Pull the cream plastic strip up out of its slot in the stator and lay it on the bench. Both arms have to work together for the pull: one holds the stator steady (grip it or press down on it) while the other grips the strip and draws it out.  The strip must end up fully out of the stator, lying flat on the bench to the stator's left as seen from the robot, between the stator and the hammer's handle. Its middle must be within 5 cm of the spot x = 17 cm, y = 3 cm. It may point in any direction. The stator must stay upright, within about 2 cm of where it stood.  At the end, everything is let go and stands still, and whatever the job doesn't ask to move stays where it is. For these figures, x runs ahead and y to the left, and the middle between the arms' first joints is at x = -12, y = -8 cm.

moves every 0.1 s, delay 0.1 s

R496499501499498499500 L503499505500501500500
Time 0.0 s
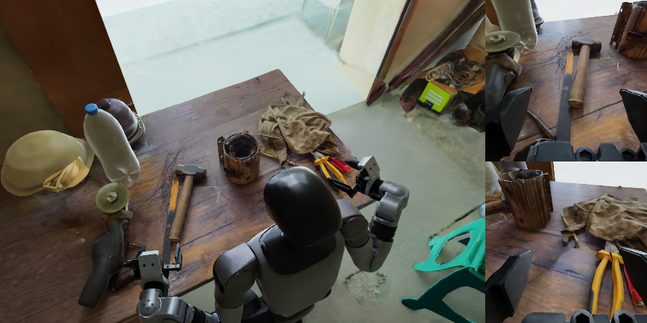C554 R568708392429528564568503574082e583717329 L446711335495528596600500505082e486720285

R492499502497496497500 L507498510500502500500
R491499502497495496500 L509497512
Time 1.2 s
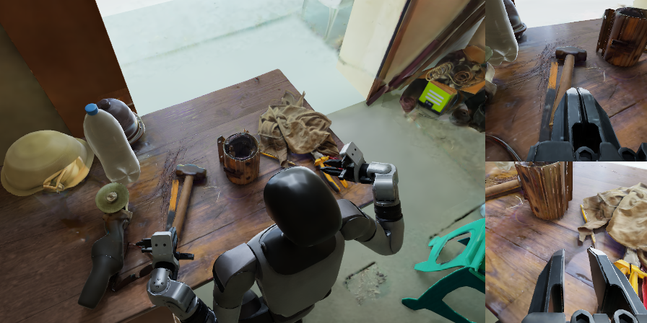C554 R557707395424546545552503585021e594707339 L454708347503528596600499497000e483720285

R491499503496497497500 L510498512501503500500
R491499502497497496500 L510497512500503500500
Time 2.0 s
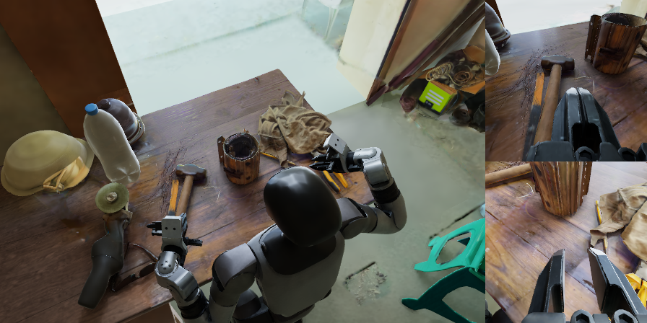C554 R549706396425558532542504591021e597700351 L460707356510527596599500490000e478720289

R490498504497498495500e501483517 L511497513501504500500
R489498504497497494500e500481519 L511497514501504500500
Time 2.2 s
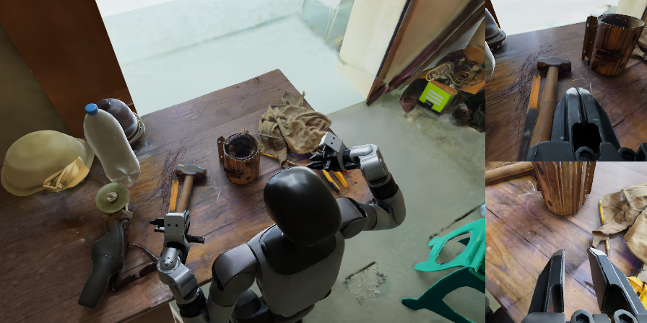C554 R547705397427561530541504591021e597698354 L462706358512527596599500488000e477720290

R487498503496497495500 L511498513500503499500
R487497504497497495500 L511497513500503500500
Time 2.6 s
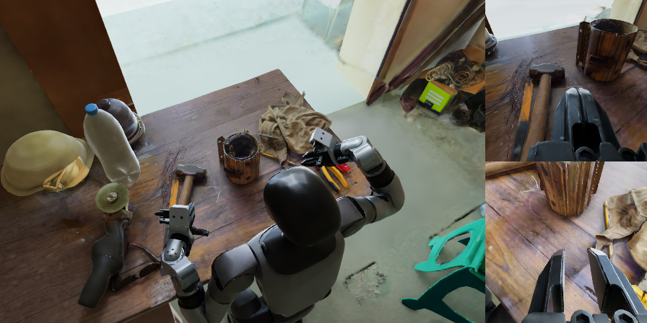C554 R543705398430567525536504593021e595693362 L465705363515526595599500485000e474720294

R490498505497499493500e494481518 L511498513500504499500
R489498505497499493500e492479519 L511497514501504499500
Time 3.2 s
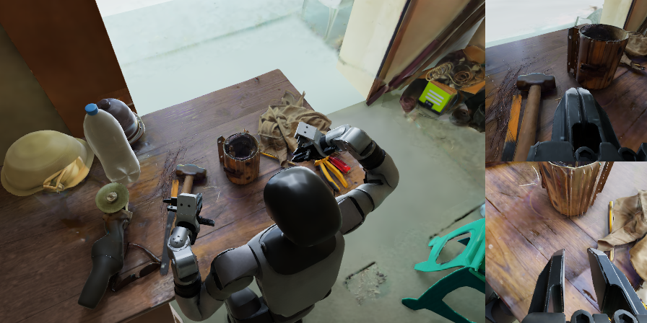C554 R536704400438576518532503595021e591684372 L470704370521526594598500479000e470719300

R488498504497500494500 L510497513501504499500
R486497504497499494500 L511495515501504499500
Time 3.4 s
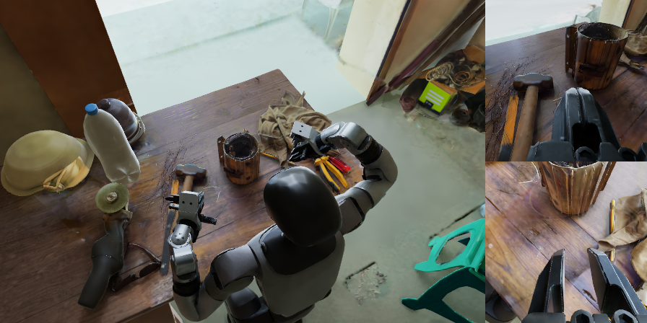C554 R534703400441579517531503595021e589681374 L471704371522526594597500477000e469719300

R487499504496500493500 L510496515500503500500
R488498505497500492500 L510498514500503500500e491495511
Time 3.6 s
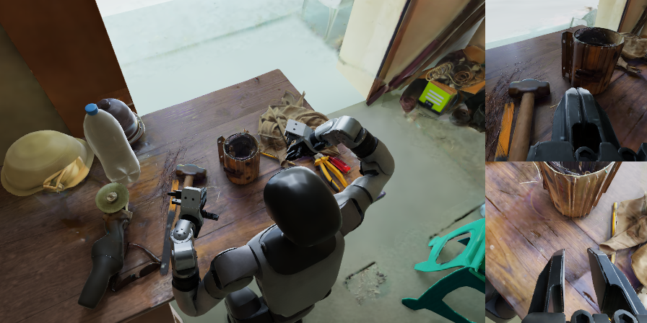C554 R532703401443581516530503595021e587678376 L473703373524525594597500475000e468719302

R490499504497501494500 L508499511e492494504
R490500504497501494500 L509498512501503499500
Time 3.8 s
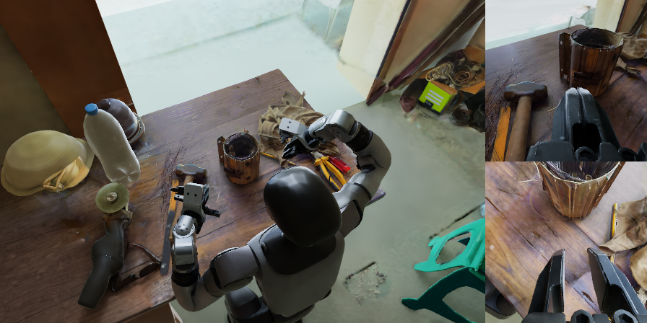C554 R529703402448584514530502595021e583673379 L474703376525526593597500474000e467718305

R487498505497501494500 L510496514501504499500
R485496506497501493500 L510495515501504500500
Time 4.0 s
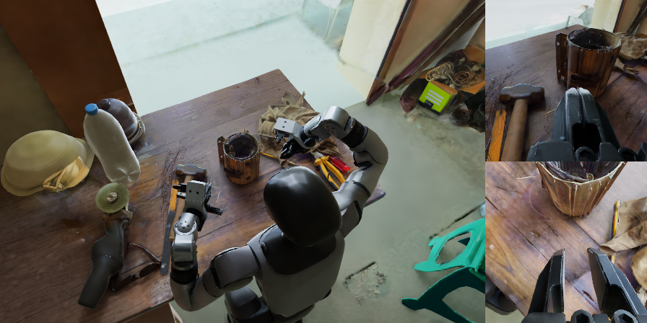C554 R527703402452587513530503595021e580671380 L476703378527526593596500472000e465717306

R486498506497502493500 L510496515501503500500
R487498506497502493500 L510498514500503500500e494495511
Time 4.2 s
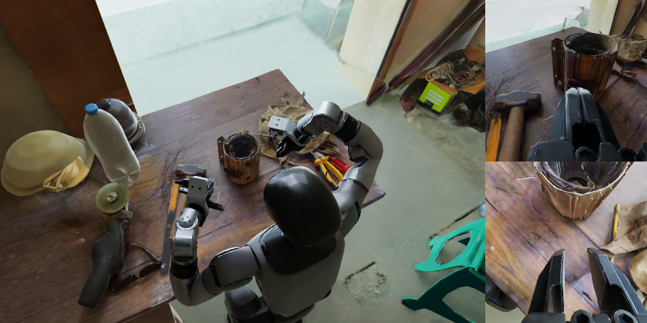C554 R524703403456589511530503595021e576668382 L478702381529525592595500470000e465717309

R489497505498502494500 L508498512e494495508
R488496506499503495500 L509497512501503499500
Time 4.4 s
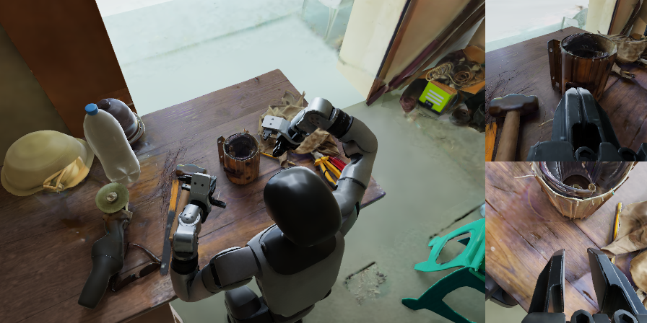C554 R522703403461592510530503595021e572665383 L479702383530526592595500468000e464716311

R487496506499503495500 L510496514502503499500
R484494507499503495500 L509496515502503499500
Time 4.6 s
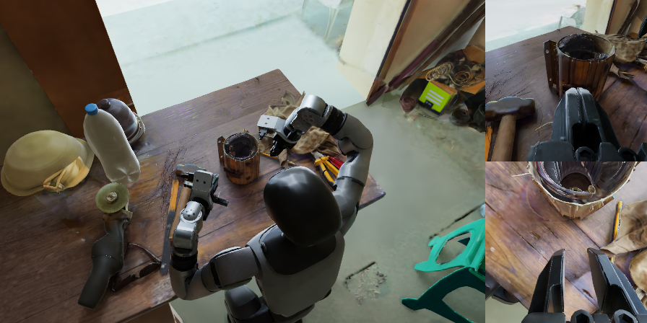C554 R520703404465593509531503595021e569663384 L481702385533526591594499466000e463716312

R484494508499503494500 L508496516502503500500
R486494508499503494500 L508496515501503500500
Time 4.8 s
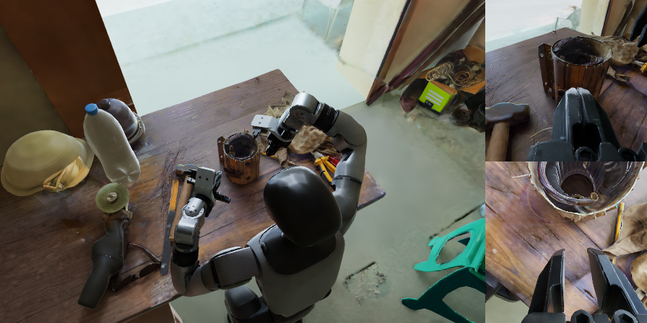C554 R517703404469595507532504595021e564661385 L483702387535525590593499464000e464715315

R489494509500504495500 L507496513
R489494509501504496500 L506496512502502500500
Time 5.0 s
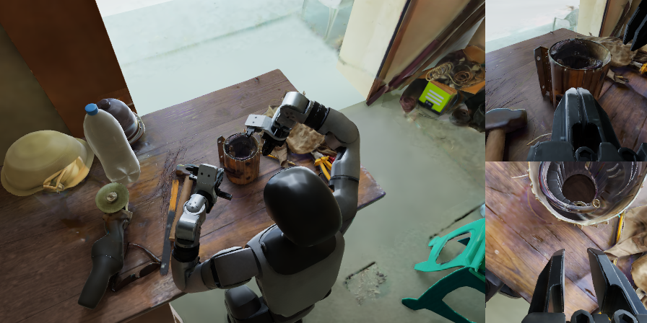C554 R515704405474596505533504594021e559659385 L485702389537525589593498462000e464715317

R488493508501504496500 L505497511
R488492508501504497500 L505495511502502501500
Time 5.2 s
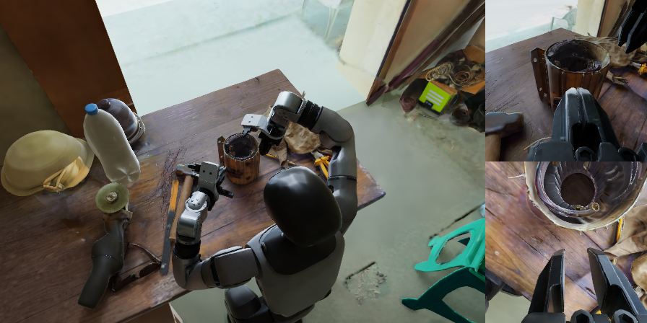C554 R513704405477597504534504594021e555657385 L486702391538526589592498461000e464715319

R489491509501504497500 L505494510
R490492508501503498500e480485491 L504495509
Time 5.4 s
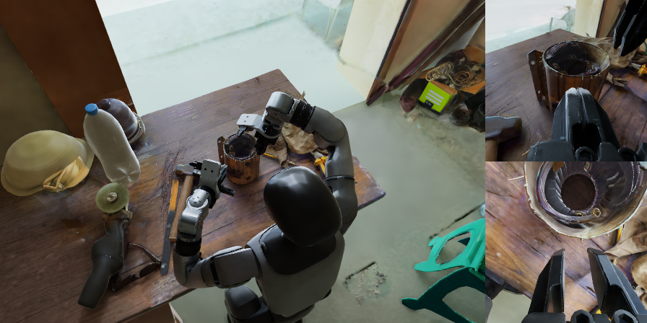C554 R512704405481598503536504593021e550656384 L487702393539526589592498460000e464715320

R491491509503503498500e481485490 L504495508502501500500
R492492507502503499500 L503494508
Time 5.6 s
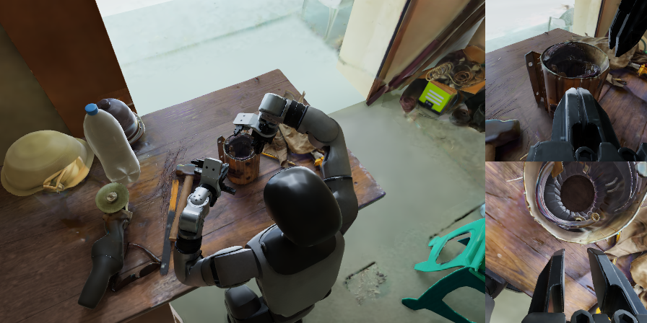C554 R510704406484599504537503593021e547655383 L488703394540526588591498459000e464715321

R491494505501503499500 L502494508
R492492506501503500500 L502494507503501500500
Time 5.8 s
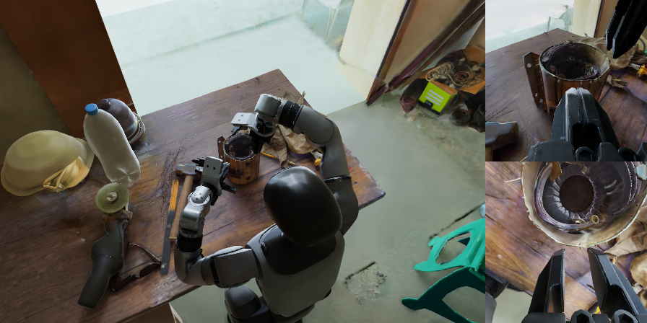C554 R509704406486599502538503592021e544653382 L489703395540526588591498459000e464714322

R493490508503502500500 L502494506
R493490508503502500500 L502493506
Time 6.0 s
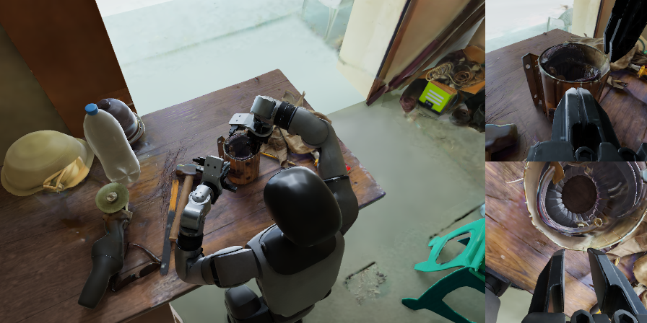C554 R508705406487599501539504592021e541654381 L489703395541526588591498459000e464714322

R493490508503502500500 L502493506502501501500
R494490508504502500500 L503493507
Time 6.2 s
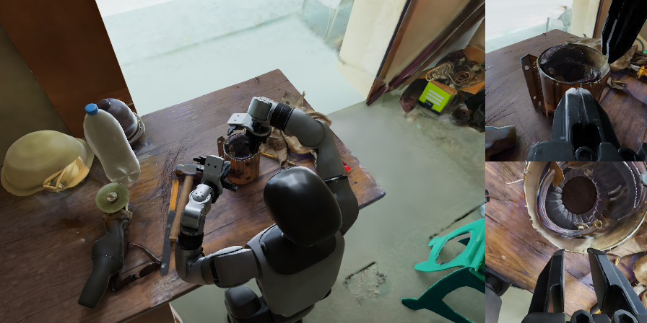C554 R507705406489599500539504592021e539654380 L489703396541525588591498458000e464714323

R494489508504502500500e486494490 L503494507
R493489507504502500500e485495490 L503494506503501500500
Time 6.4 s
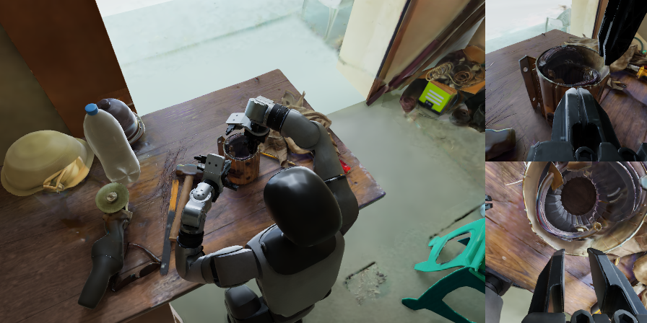C554 R507705407490600501540503592021e537654379 L490703397542526587590498457000e465714324

R493489507503502500500 L502493506503501500500
R495490508503502500500 L502492507503501500500
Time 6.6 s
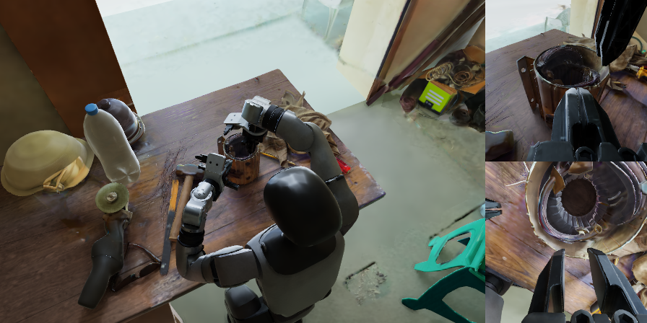C554 R506705407492600500540504591021e534654378 L491703398542526587590498457000e465714324

R495489510504502500500 L503493507
R495489509504502500500 L503493506
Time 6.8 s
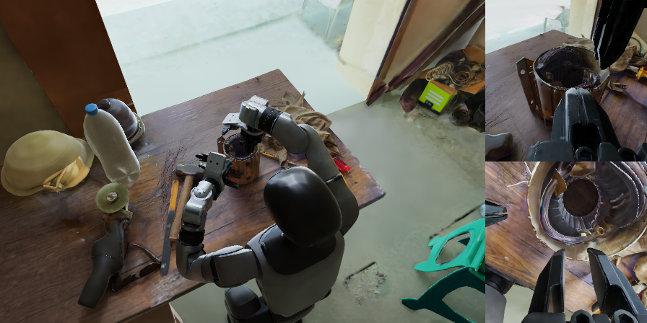C554 R505705407493600499541504591021e531655377 L491703398543525587590498457000e465714325

R497490509504502501500 L501493504
R499489509505502501500 L500492503503501501500
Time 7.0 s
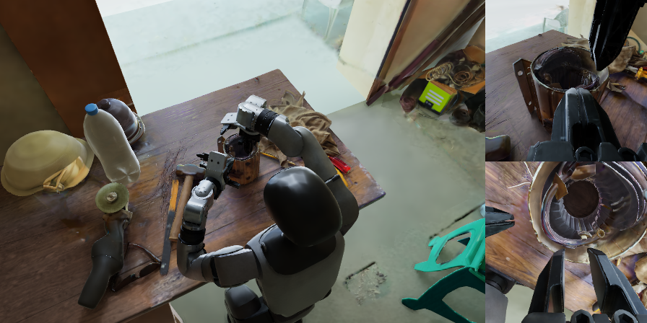C554 R504705407493600498541504591021e530656376 L492703399543525587590497456000e465714325

R499490507505501501500 L500492503503501501500
R499490507505501501500 L500492503
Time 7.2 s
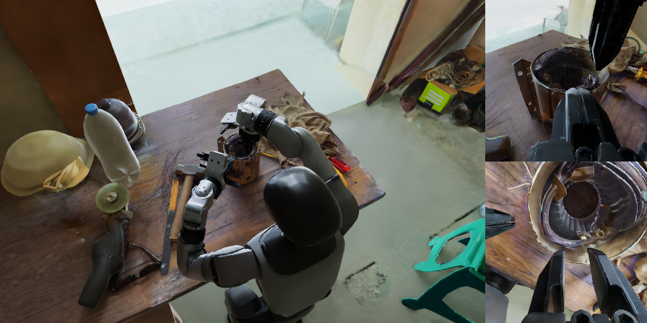C554 R504705407493600498542504591021e529656376 L492703399543525586590497456000e465714326

R499490506504501501500 L499492502
R499492505504501501500 L499494501
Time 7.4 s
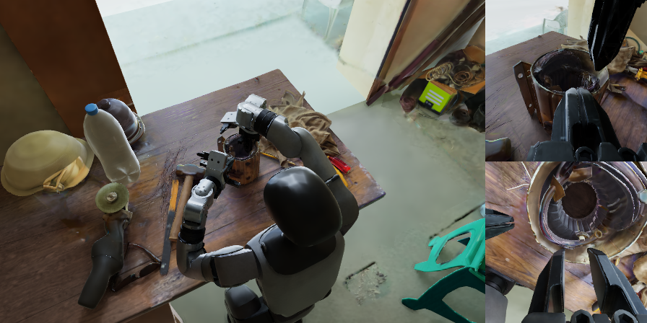C554 R504704408493600499542503591021e529656376 L492702399544525587590498455000e465714326

R499494503 L499496501
R499497501 L499497501
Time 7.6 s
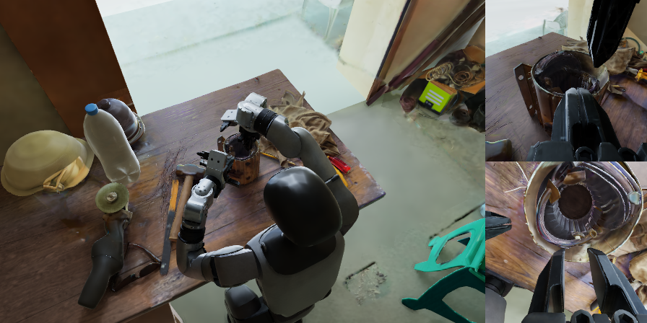C554 R504703409493600502543501590021e529656376 L492702400543524587590499455000e465713326

R498499498
hold
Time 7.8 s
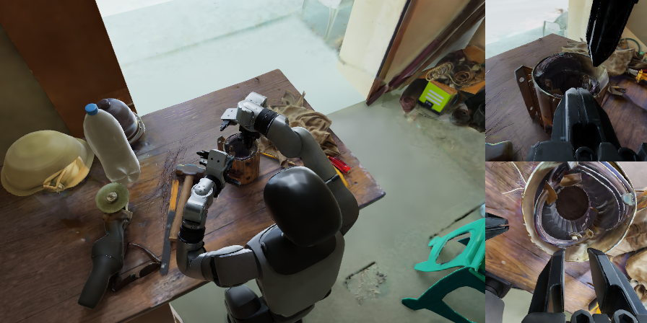C554 R504702409493600503543500590021e529656376 L492701400544524587589499455000e465713326

hold
hold
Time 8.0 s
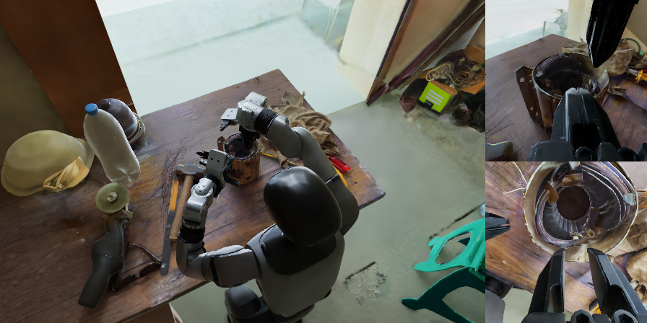C554 R504702409493600503543500590021e529656376 L492701400543524587590499455000e465713326

hold
R500504500 L501503504
R500508501 L503505508
R501510500499500500500 L505506510
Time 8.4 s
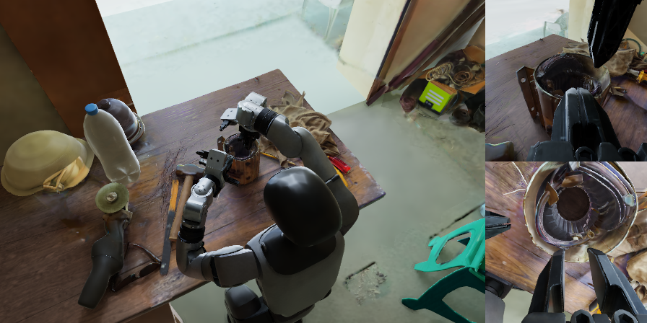C554 R504703409492600503543500590021e529656376 L491701401543523587590500456000e465713326

R502509500 L505505507
R501508500498501499500 L504506505
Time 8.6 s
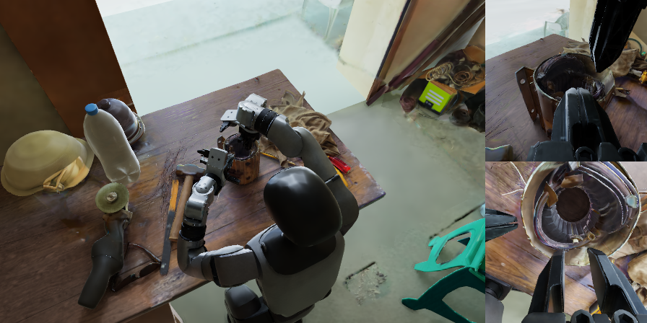C554 R504704409492600503543500590021e529656376 L492702402543524587590500456000e465713327

R501509500 L504506505
R502509503 L504507505
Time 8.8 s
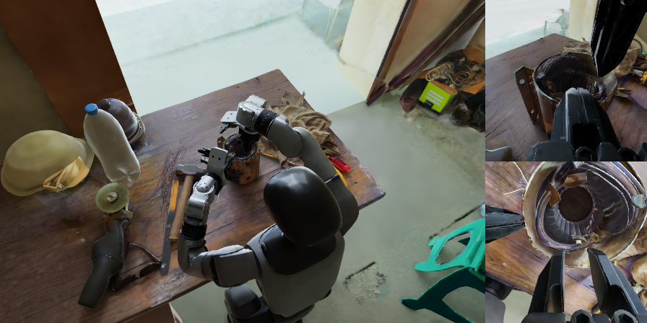C554 R503705408492600501543502590021e529657376 L492703403543524587590500456000e466713327

R503508503 L504507505
R501507501 L504505503
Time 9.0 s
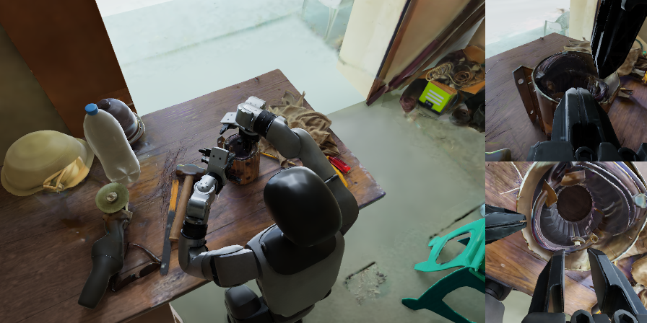C554 R504707409493600502543501590021e529658377 L492704404543524587590500456000e466714328

R501507500 L504506501
R501507500499500499500 L503506500
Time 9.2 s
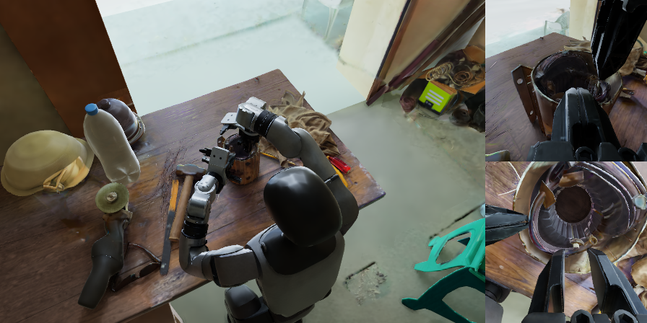C554 R504707410493600502544501590021e529658377 L493705405543524587590500456000e466714328

R501507499 L503507500
R501507501 L502507500
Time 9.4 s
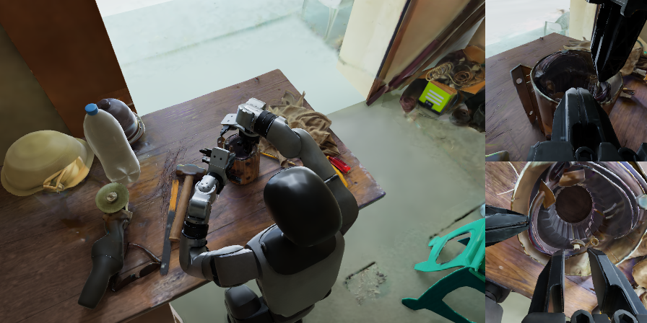C554 R504708409493600502543501590021e529659377 L493705405543523587590500456000e466714327

R502507502 L502509499
R501506500 L502510499
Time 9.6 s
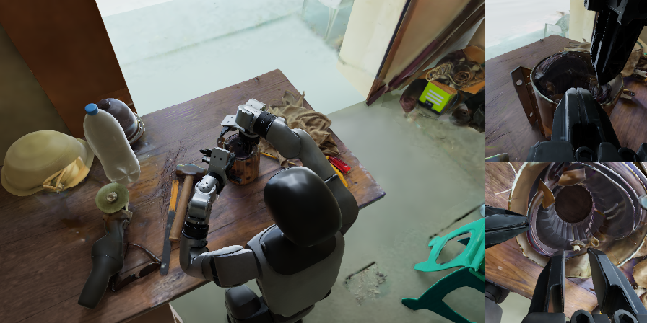C554 R504709409494600502544501590021e529659377 L493705405543522588590501456000e466714327

R501505499499500499500 L502511498
R501506499 L502513498496500500500
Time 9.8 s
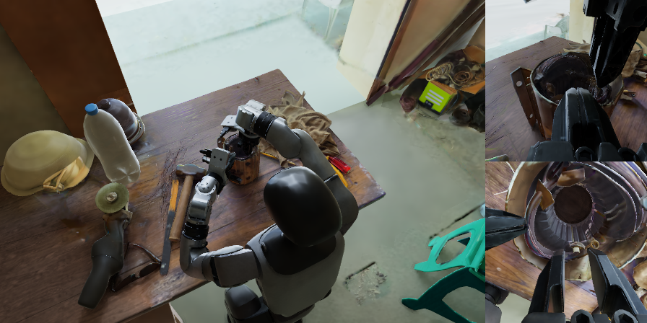C554 R504710409494600502544501590021e529660377 L493705405543520588590501456000e467714327

R502507500 L502515498496500500500
R504506503 L502516498496500500500
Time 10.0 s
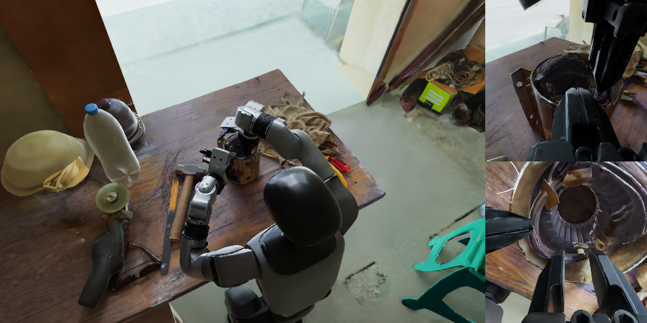C554 R504711409494600501543502590021e529660377 L493705405543520588590501456000e467715327

R504506502 L502516498495500500500
R502507499 L502515498495500500500
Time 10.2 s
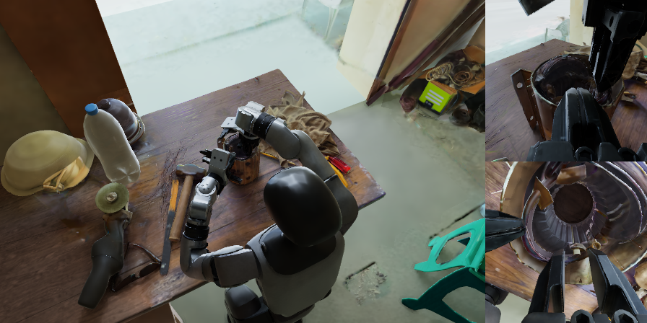C554 R504712410495600502544500590021e529660378 L493705405543518588590502456000e467715326

R501507498 L502515497494500500500
R501505498 L502515497494500500500
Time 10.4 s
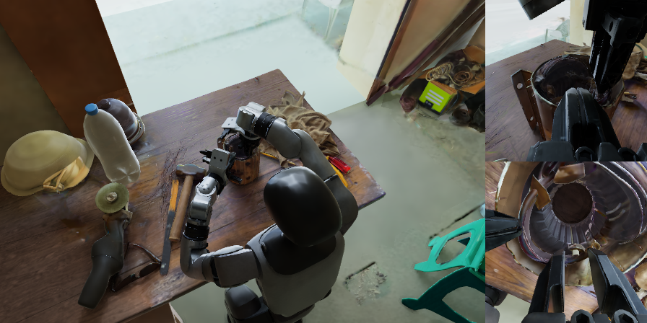C554 R504712410495600502544500590021e529660378 L493705406543518588590502456000e467715326

R501503499e497499498 L502515497494501500500
R501502499e497499498 L502514497494501500500
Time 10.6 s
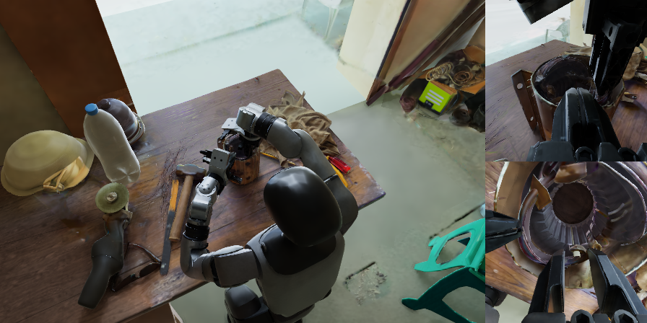C554 R504713409495600502544501590021e529660378 L493705406543518589590502456000e467715326

R501502501 L501514497494500500500
R501502501 L502514497495500500500
